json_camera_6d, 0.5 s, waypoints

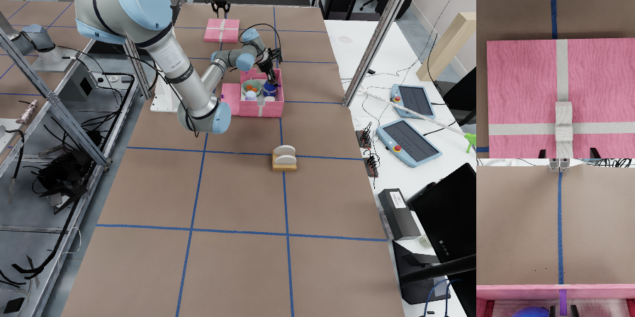R 208 -417 1346, 50 50 71, -3 82 -57, 19. L -122 -1052 1796, -1 57 82, -100 -5 2, 49. Camera 1004, 0 -56 -83
{"right": {"position": [0.208, -0.417, 1.346], "rotation": [0.866, -0.261, -0.427, -0.030, 0.824, -0.565], "gripper": 0.019}, "left": {"position": [-0.122, -1.052, 1.796], "rotation": [-0.051, 0.821, -0.569, -0.999, -0.047, 0.023], "gripper": 0.049}}

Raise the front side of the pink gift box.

{"right": {"position": [0.068, -0.423, 1.337], "rotation": [0.986, -0.069, -0.151, -0.030, 0.822, -0.569], "gripper": 0.027}, "left": {"position": [-0.123, -1.051, 1.795], "rotation": [-0.051, 0.821, -0.569, -0.999, -0.047, 0.023], "gripper": 0.049}}
